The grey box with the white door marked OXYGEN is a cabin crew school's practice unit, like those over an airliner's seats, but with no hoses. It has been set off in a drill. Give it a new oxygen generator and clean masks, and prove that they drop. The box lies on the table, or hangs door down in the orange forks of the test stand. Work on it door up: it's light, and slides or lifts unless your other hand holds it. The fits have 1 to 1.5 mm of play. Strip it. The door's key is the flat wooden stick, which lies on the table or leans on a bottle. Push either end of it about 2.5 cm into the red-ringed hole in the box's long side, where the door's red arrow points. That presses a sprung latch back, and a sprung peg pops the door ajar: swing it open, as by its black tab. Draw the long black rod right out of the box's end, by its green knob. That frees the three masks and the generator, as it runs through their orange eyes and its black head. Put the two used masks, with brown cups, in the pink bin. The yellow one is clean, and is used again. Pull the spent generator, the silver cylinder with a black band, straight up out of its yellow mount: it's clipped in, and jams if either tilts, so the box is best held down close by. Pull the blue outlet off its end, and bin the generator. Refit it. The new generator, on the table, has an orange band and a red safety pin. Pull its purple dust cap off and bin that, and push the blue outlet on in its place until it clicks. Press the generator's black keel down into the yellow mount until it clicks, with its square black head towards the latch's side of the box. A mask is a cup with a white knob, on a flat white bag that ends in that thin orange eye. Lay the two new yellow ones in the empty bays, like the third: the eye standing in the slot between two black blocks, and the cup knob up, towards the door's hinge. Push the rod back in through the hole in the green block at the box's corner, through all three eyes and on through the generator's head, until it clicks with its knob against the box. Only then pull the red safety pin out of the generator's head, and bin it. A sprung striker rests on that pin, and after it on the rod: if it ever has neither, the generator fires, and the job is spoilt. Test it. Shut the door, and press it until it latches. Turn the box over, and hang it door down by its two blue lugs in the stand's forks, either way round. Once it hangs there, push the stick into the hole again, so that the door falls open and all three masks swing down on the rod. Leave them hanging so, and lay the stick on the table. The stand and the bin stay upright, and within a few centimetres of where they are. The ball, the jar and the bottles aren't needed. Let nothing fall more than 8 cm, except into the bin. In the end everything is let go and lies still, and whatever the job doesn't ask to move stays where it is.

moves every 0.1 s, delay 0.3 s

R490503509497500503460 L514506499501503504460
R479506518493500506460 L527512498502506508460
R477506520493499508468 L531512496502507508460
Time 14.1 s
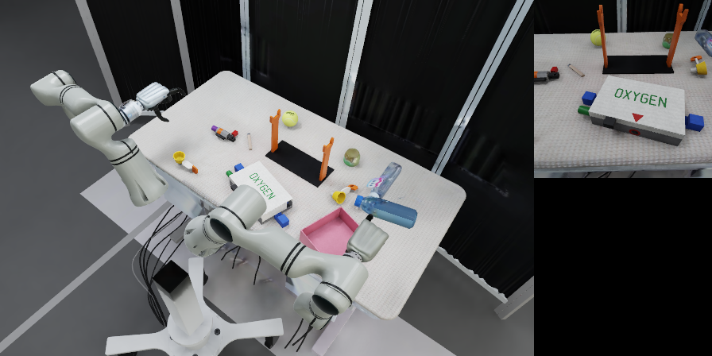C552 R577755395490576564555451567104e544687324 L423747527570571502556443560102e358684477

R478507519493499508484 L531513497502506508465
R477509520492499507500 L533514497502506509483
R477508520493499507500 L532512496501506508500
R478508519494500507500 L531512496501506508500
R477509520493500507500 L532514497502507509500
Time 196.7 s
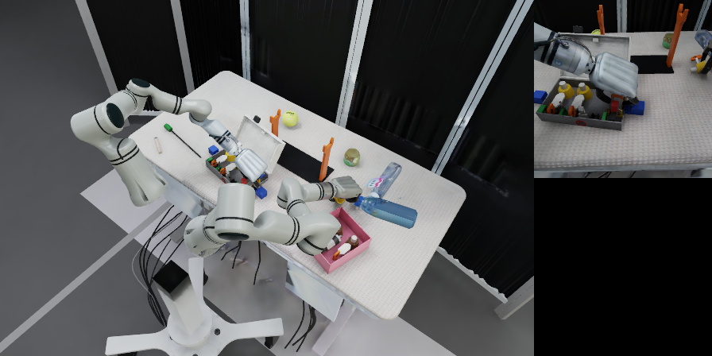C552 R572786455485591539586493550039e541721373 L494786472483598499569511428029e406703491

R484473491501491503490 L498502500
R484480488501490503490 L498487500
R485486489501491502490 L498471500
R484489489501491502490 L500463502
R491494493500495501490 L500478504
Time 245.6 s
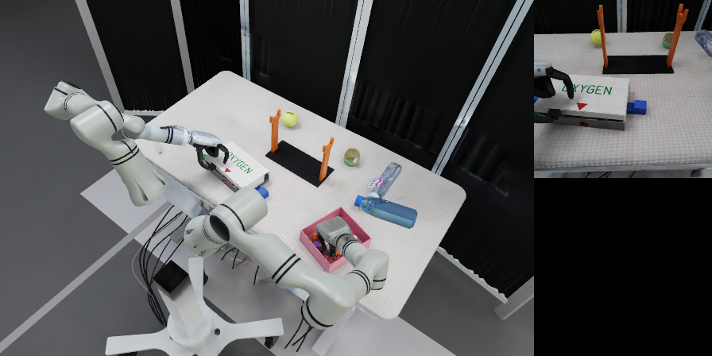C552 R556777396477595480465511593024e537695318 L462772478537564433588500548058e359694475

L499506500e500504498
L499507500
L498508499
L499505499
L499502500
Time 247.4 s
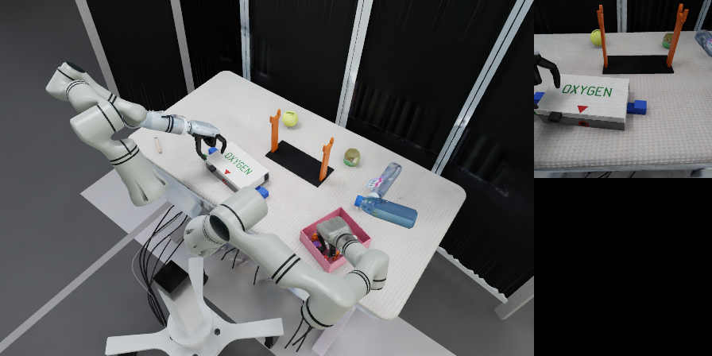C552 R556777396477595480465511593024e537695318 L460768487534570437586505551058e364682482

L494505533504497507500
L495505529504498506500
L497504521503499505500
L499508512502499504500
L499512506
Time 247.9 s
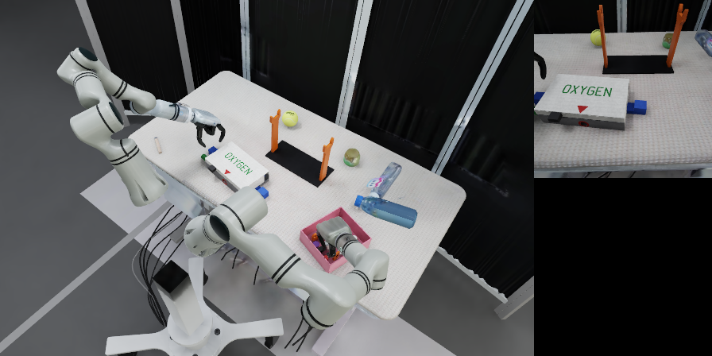C552 R556777396477595480465511593024e537695318 L456771506527578444581513557058e374674489

L500513504500499502500
L500511503
L501508502
L500507502501500501500
L500507502
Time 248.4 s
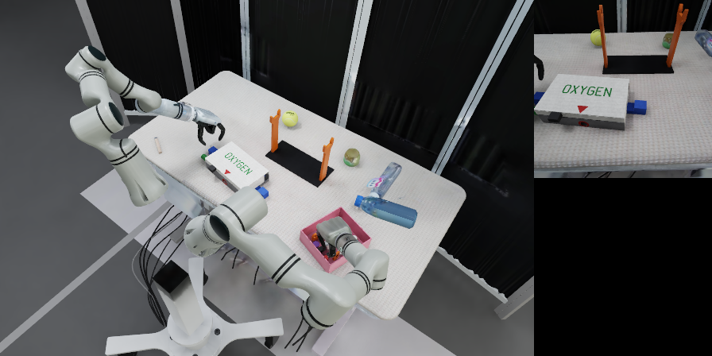C552 R556777396477595480465511593024e537695318 L455775511523581446579516559058e379674491

L500507502501500501500
L500506502
L501504501
hold
hold
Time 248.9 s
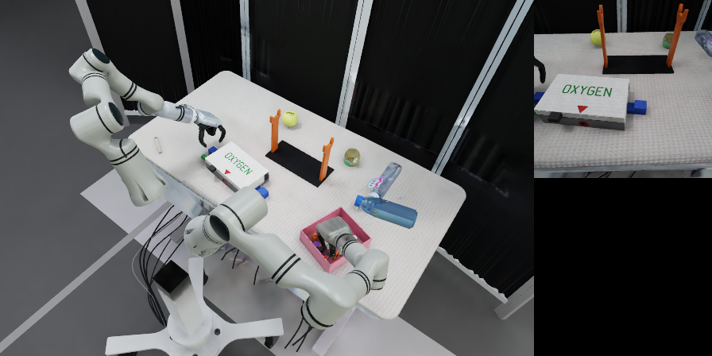C552 R556777396477595480465511593024e537695318 L456779513522582447579517559058e380677492

hold
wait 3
L500506498500499500482
L500512496500499500482
L500513495500499500493
L500507498
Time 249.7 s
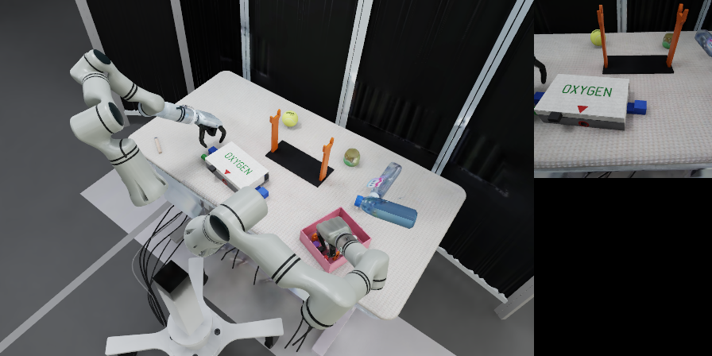C552 R556777396477595480465511593024e537695318 L456780513522582447579517559057e381678492

L500506499
L500507499
L500508497
L500507498
L500507498
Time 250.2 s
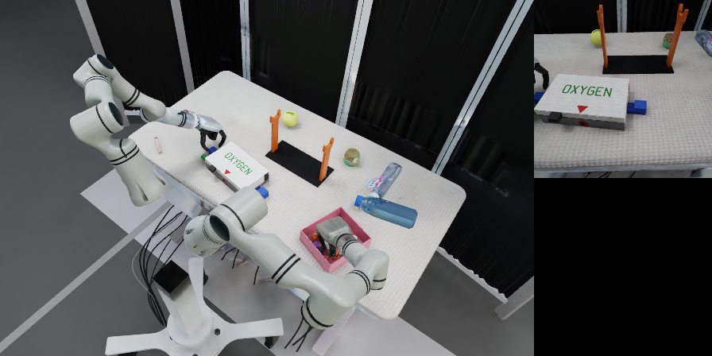C552 R556777396477595480465511593024e537695318 L456785511523582448578516560046e382682492

L500507498
L499504499
hold
hold
hold
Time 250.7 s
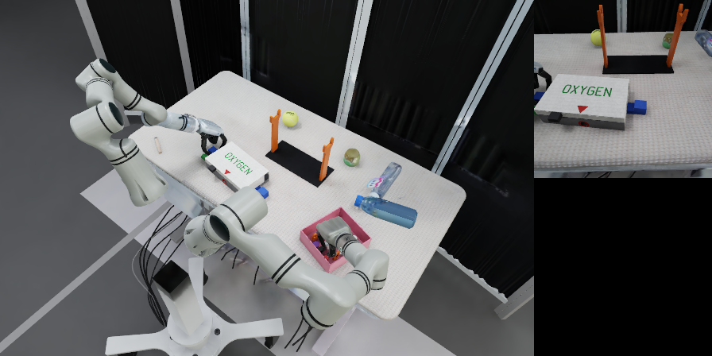C552 R556777396477595480465511593024e537695318 L457788510523582447578517560046e382685492

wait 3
L500500500500500500460
L500500500500500500460
L500500500500500500477
L500500500500500500477
L500500500500500500477
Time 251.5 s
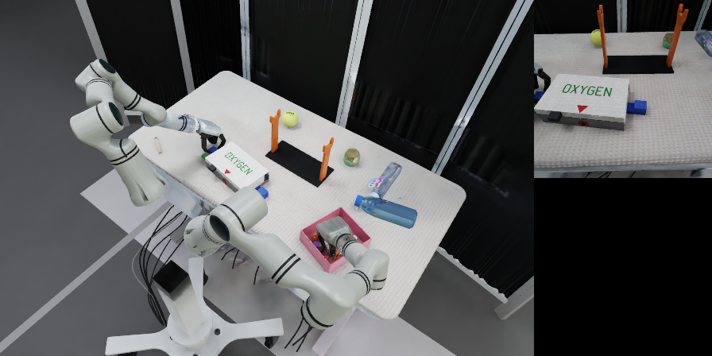C552 R556777396477595480465511593024e537694318 L456788510523582448578517560028e382685492

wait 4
R499478502501500500500 L501483498499500499490
R499456504502500499500 L502465496498499498490
R497463517508498495500 L505468494496496496490
R492483527512497493500 L508480493494494494490
R491494523509498496500 L506490493495495495490
R492494523509497495500 L506493491494495494490
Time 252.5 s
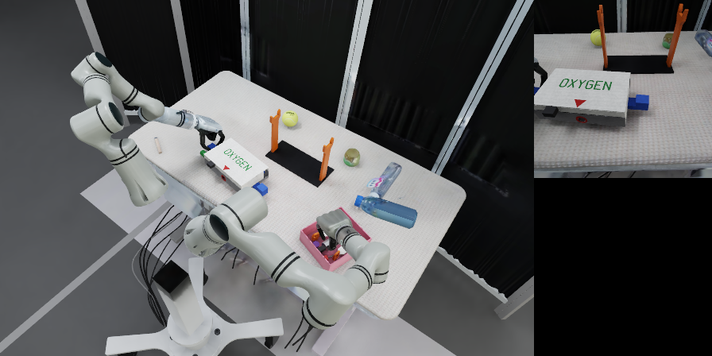C552 R555767398479596483464509593024e537690316 L456781509525580446578517561028e380680492

R491493529512496492500 L508493488492494492490
R490494523510497495500 L506495490494495494490
R490493521510498495500 L507495488494495494490
R487491526512497493500 L509493488493494492490
R487492522510497496500 L507494490494495493490
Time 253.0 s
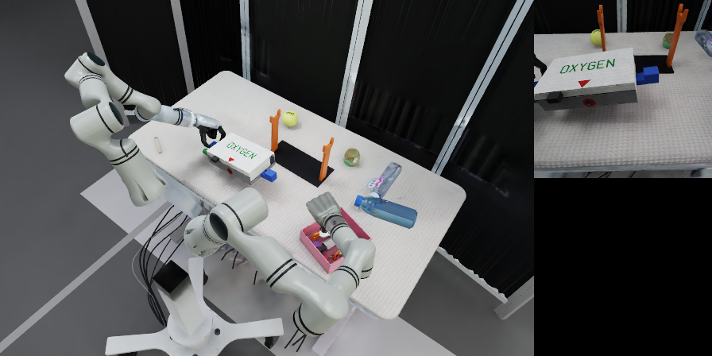C552 R549762411490599500458495591024e533697315 L459776505538571441573516566028e376679490

R488492521510498495500 L507495490494495493490
R485490525512497493500 L509494487492494492490
R485491520509497496500 L508495489494495494490
R486490519509497496500 L507494490494495494490
R482487523512497493500 L508493488493494492490
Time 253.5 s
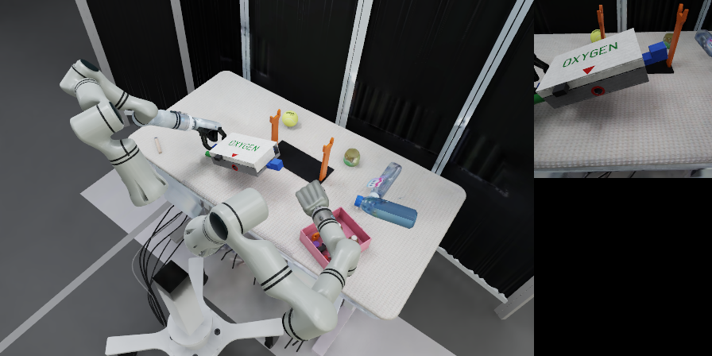C552 R543758423500598519452483586024e528707315 L462774500552559438568515572028e371684487

R483489519510497495500 L507494489494495493490
R482490517510497495500 L508494489494495493490
R479487519512496494500 L509493489493494493490
R479488516510497496500 L507494490494495494490
R480488515509497495500 L507493490494494493490
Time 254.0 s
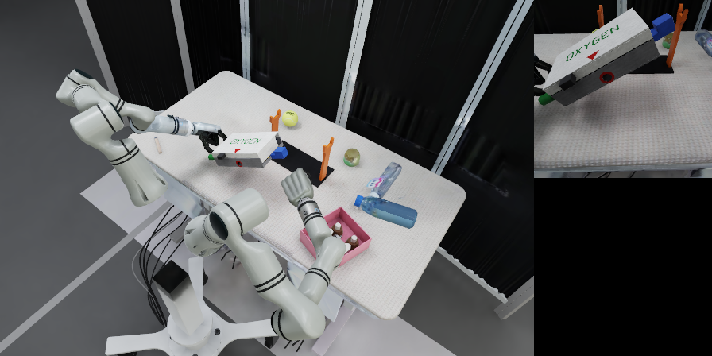C552 R535752434509592537445473579024e523717318 L465772494563545438563516576028e367690483

R476485517511496494500 L508493489493493492490
R478487514510496496500 L508494489493495493490
R477486513510497496500 L508494490493495493490
R475484514511497494500 L508493489493494492490
R476486512510496495500 L508493489494495493490
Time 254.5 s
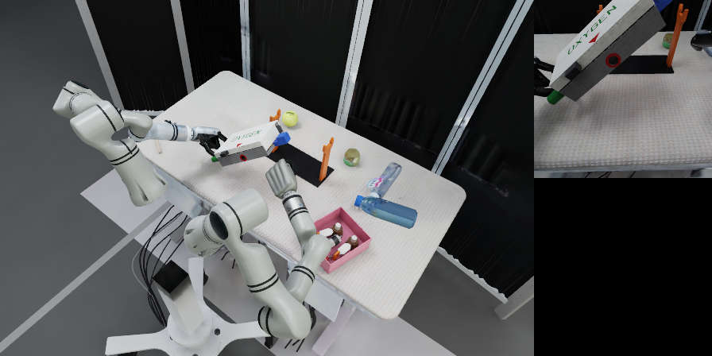C552 R524745442515582555437465569024e516726323 L468769489574531440557519580028e363697478

R477486510510496495500 L508493490494495493490
R474483510511496494500e495506507 L508492489493494493490
R476485508509497495500e499503505 L507493489494495494490
R475484508509496496500 L508493489494495493490
R473481508511496495500 L508494488493494492490
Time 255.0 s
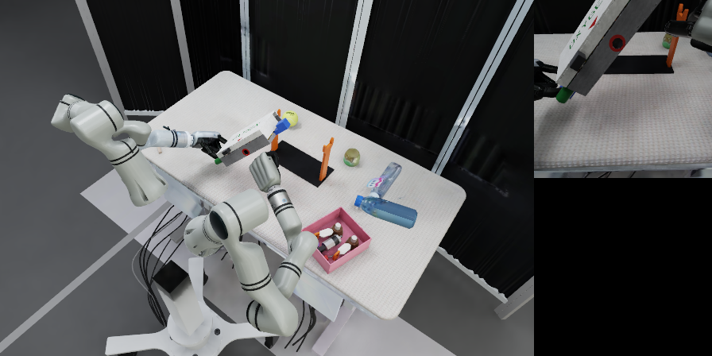C552 R514738448519569569430460559024e510732327 L471767485582517445552521583028e361703472

R474483507510496495500 L507494489493495493490
R476485505510496495500e503503506 L507493489493495493490
R477485504510497495500e507501505 L507493489494495494490
R478487503507496497500 L507494490495496494490
R484491503505497498500 L505495493496497495490e499512483
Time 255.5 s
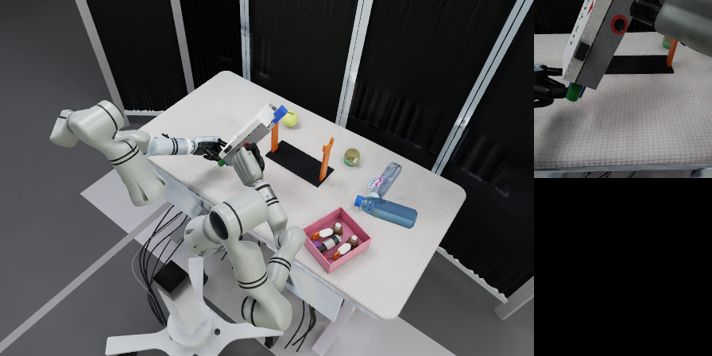C552 R500729453522551583421459546025e507736332 L474765480588500453545526585028e359712463

R489494507504498498500 L504496494496497496490
R492498510503498498500e512501511 L504495495496497496490
R495499510503499498500e516500510 L505495495497497496490
R495500508 L504496495498498497490
R496500507501499500500 L504496495498498497490
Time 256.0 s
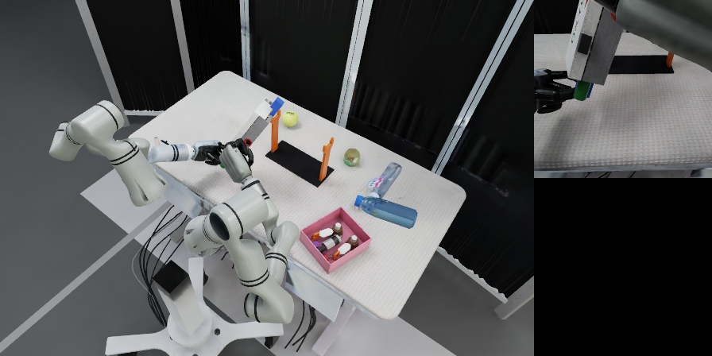C552 R492724455521540589417459538025e509737335 L476763476591489460542529586028e358717455

R496500507502499499500 L503496496498498497490
R497499507e512499509 L503496496498499498490
R497498507502499499500e515497509 L503496496498499498490
R497501504 L503497497
R498501501 L502497498
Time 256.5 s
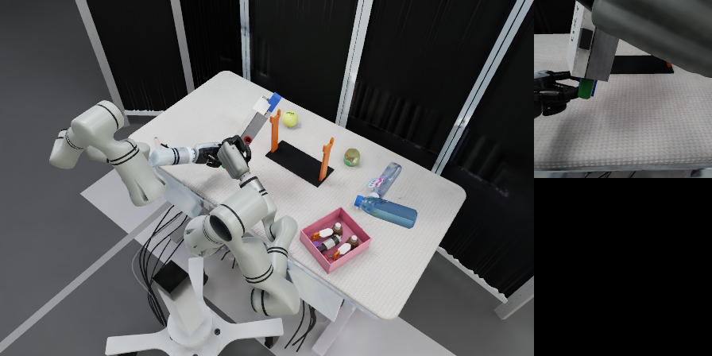C552 R490724459521537591416459536025e512738339 L477762474592484464540531587028e359720451

L501498499
L501498499
L501498499
L501498499
L501498499
L501498499
L501498499
L501498499
L501498499
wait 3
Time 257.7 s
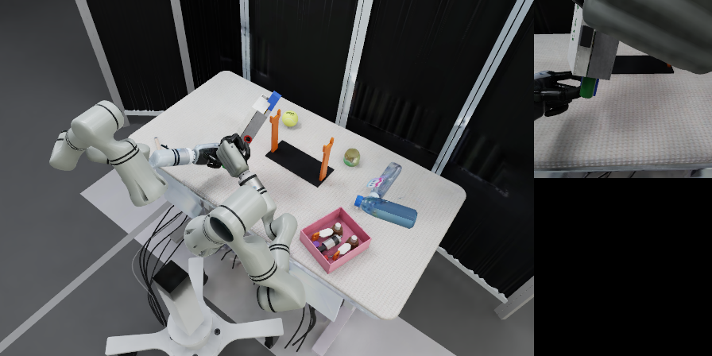C552 R489723461520535592416459534025e516737341 L478762473592482465539531586028e359721449

R500500500500500500540
R500500500500500500540
R500500500500500500522
R500500500500500500507
hold
hold
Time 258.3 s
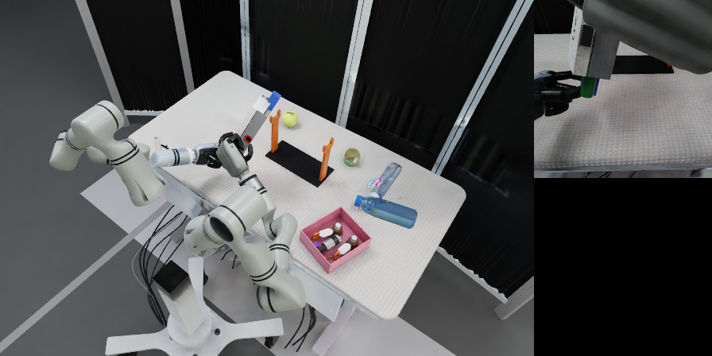C552 R489723461520535592416459534059e516737341 L478761473592482465540531586028e359721449

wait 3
R501503508500502500500
R502505514500504500500
R502505514499504500500
R501502508e508499506
R501502506e512497506
R501504506
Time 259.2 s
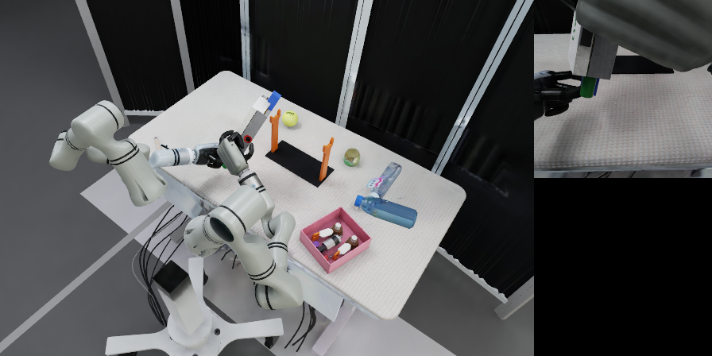C552 R490724464523535591417459537063e515738344 L478761473592482465539531586028e359721449

R501504507
R502502507
R503501507e510497508
R503501507e512496509
R501502504
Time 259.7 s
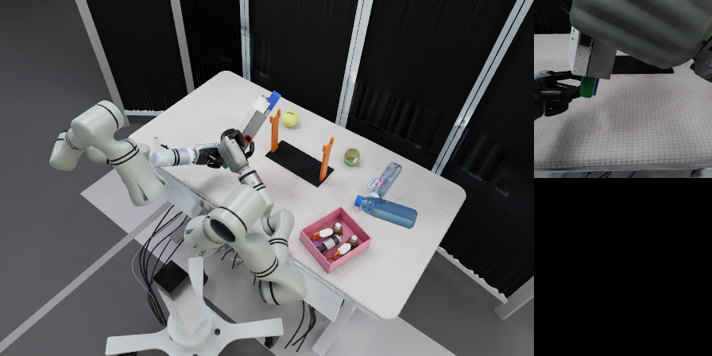C552 R490726467524536590417460538063e517738346 L478761473592482465539532586028e359721449

R500501502
hold
hold
hold
hold
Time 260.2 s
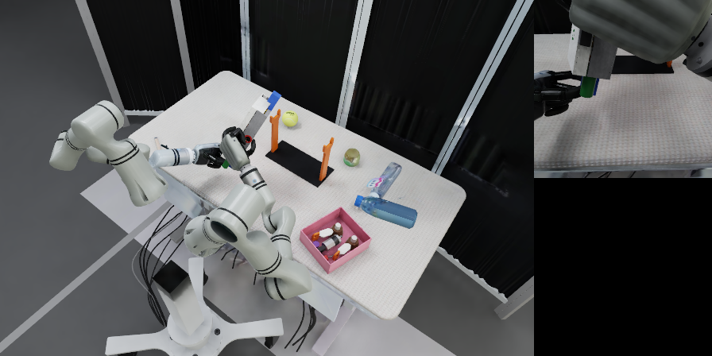C552 R491726470524535590417459538063e520737349 L478761473592482465539532586028e359721449

R500500500501500500460
R500500500501500500460
R500499499500500500460
R500499499500500500460
R500499500500500500460
hold
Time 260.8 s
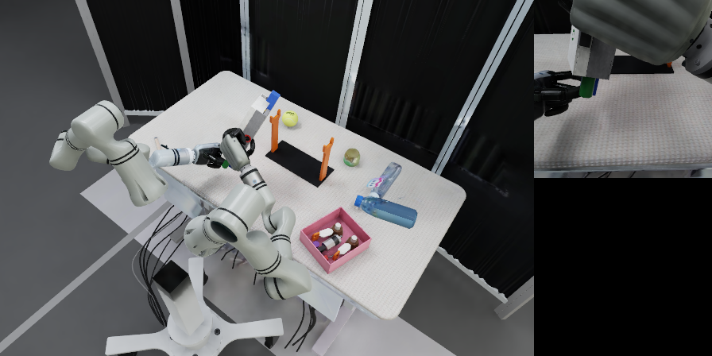C552 R491727470525535590417459538054e520738350 L478761473592482465539532586028e359721449

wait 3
L500500500500500500521
L500500500500500500521
L500500500500500500516
L500501501500499500506
hold
hold
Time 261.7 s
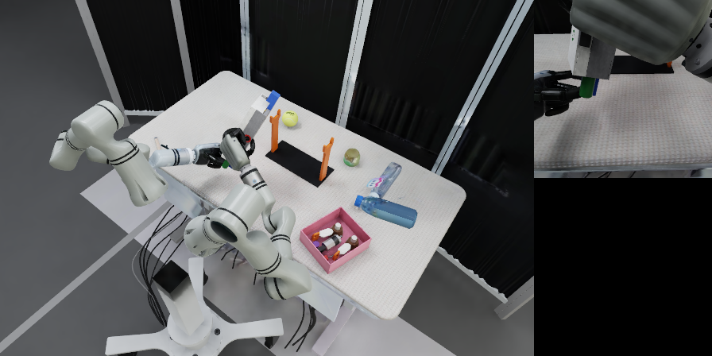C552 R491727470525535590417460539054e520738349 L478761473592482464540531586035e359721449

L499502501
L499502501
L499501501
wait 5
L485504505
L472507510
L464510515
L478505509
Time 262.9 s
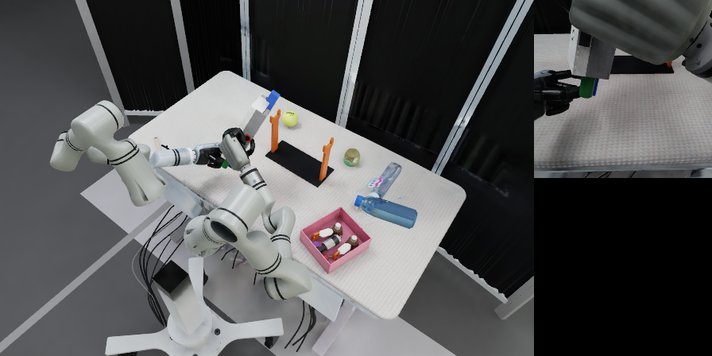C552 R491727470525535590417459538054e520738349 L478761473592481465539531587037e359721449

R505494502497499493490e526486502 L481508507506504505500
R511488505495499486490e544473504 L478509508510508507500
R512486507494499483490 L475513511513508509500
R513487507493499482490 L479512509513508509500
R514487507493499481490 L482510508513508509500
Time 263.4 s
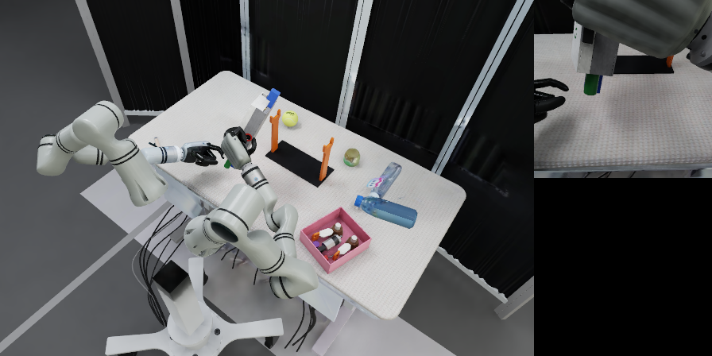C552 R492726470526536590416463539054e524736349 L467764477591484462541530586037e352716440

R515487507494499481490 L482510509513508509500e500501490
R515488507494500481490 L481509509512508509500
R514488508494500481490 L481508509511507508500
R514489508494499482490 L480509510512507509500e504505489
R515490508494499482490 L479508511512507509500
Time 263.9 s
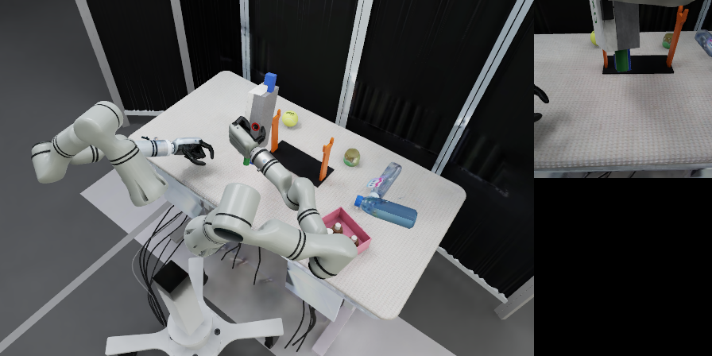C552 R499718473536537586408499539054e547712355 L454771482584513447551515584037e351715433

R514493507494499481490 L478508511513508509500
R514494507494499481490 L479507512512508508500
R515495508494500481490 L479506512511507508500
R516496509494500481490 L478505513511507508500
R516497509494499482490 L478505513512508508500
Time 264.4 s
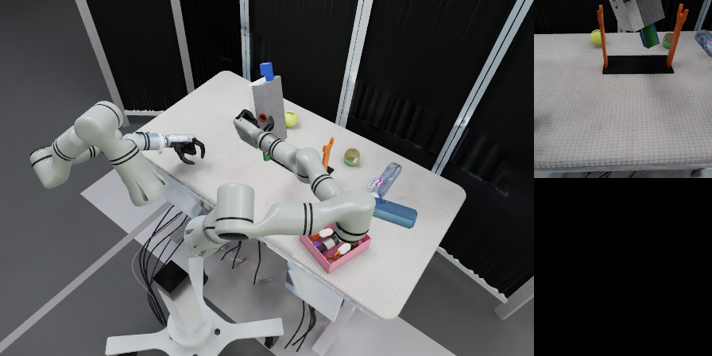C552 R505714476545534583412532535054e556682363 L444775487571539441562506578037e352716429

R516498508494499482490 L478504514512508508500
R515500508494499481490 L478503513512507508500
R515501508495499481490 L477503514512507509500
R516502509495499481490 L477503515512508509500
R515503509495499481490 L476502515512508509500
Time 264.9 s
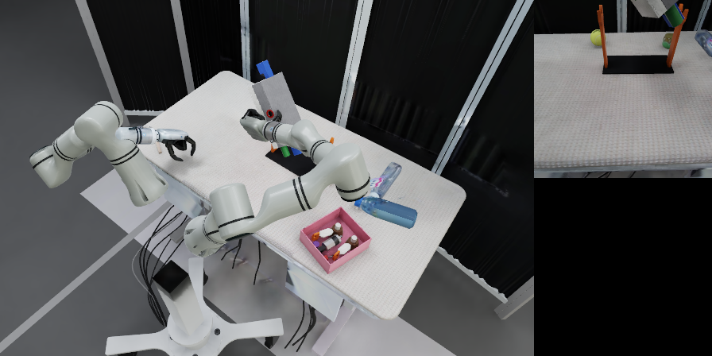C552 R512713479553528580426562527054e550657371 L432778493554562444572499569037e353717429

R515504509495499481490 L477500515512507508500
R515505509495499481490 L477500516512508508500
R515506510495499481490 L477499516511508508500
R514507510495498481490 L477498516512508509500
R513509510495498481490e476492523 L477498516512507509500
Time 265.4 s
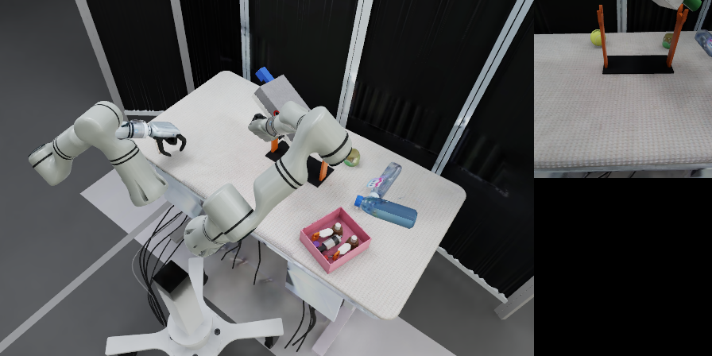C552 R519717482560520578450585517054e538642381 L420779501534582454582498557037e352716431

R514509510495498482490 L477498516512507508500
R513509510495497481490 L478498516512508508500
R512510509495499483490 L481498514510507507500
R506505508497498488490 L488499509506504505500
R504506506499498493490 L493505505503502502500
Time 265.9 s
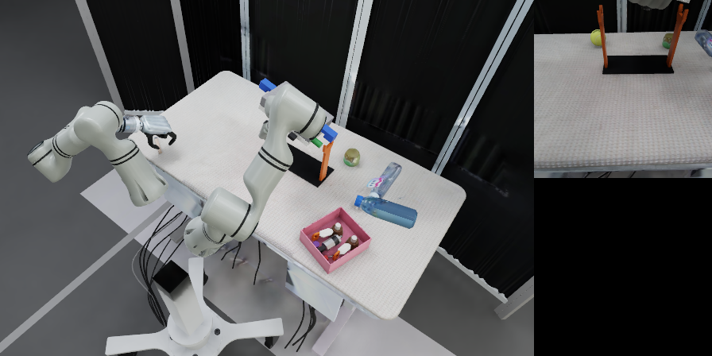C552 R526723486563509578479598506054e526637392 L408779509514595471590500544037e351715432

R505508505500500496490 L495509504503502502500
R504509504500500497490 L497509503
R502505505501499497490 L498507502501501501500
R503503505501500497490 L498507502
R502503505 L498506502501500500500
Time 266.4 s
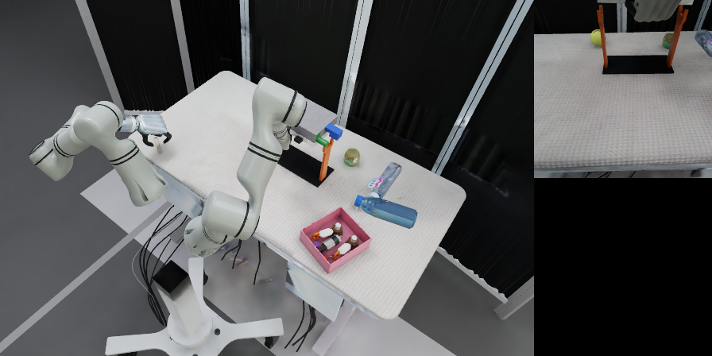C552 R529730487562504578494600499054e518637400 L403781513505598480593503538037e352716434

R502503505501499498490 L498505502502500500500
R503503505501499497490 L499505502501501501500
R503502505 L499505501
R501499505 L499502501e504505499
R501496504 L500501500e503504498
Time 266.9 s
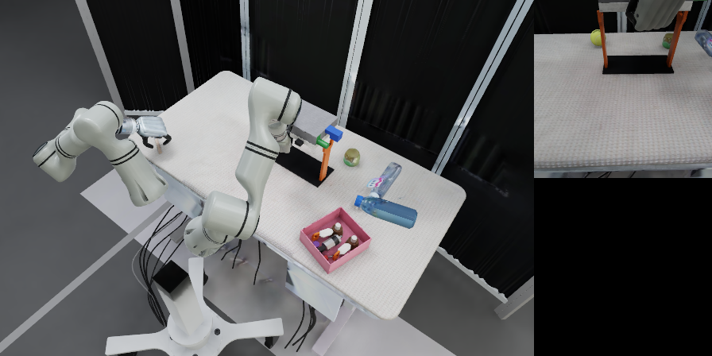C552 R530733487562503578497600498054e516639403 L402784514504598482593503537037e353717434

R501495504
R501496504
R501496504
R501496504
R501496504
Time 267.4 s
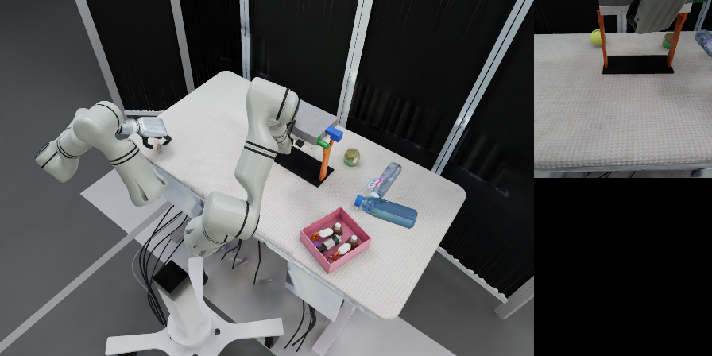C552 R530735488562502579499600498054e515640404 L402785514503598482593504536037e354719435

R501496504
R501496504
R501497503
R501498501
hold
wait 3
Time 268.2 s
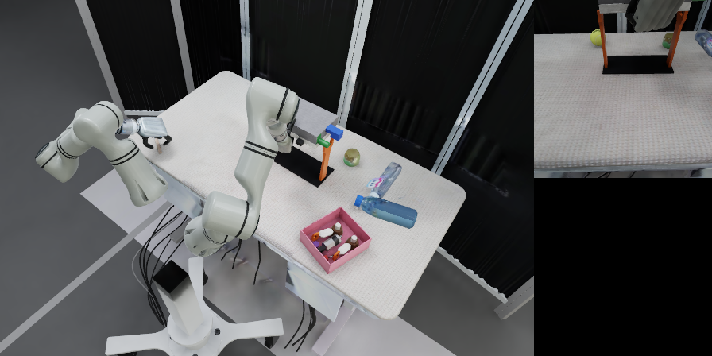C552 R530734488562501579499600499054e514640405 L402785514503598482593504536037e354719435

R501503500501501500490 L498504499501505500482
R501507499502501499490 L497509497501510500482
R500514499 L498510497499508499493
R499518500 L500509499499504499500
R500519500 L500510500
R500519500 L501510500
R500517501 L501505500
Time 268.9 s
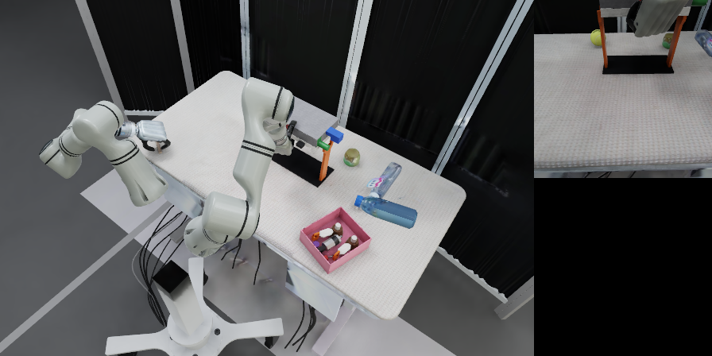C552 R531737488563499578500600501054e512641407 L401789513501598482596504527025e355720439

R500515501
R500512500
R501507500
R501506500
R501506500
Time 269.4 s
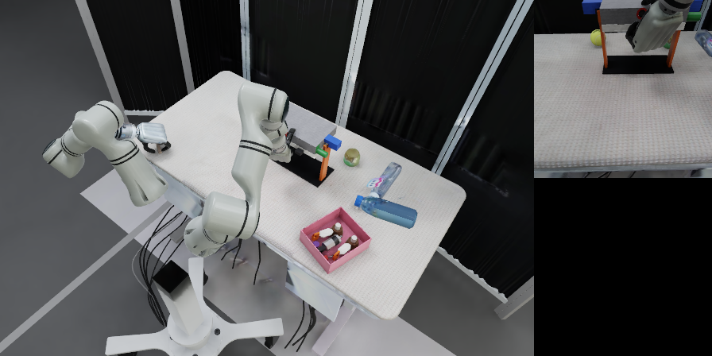C552 R531746488562499578500600501054e510646412 L401792514502598482596503526024e356721440

R501508499
R501508500
R501509500
R501507499
R502503499
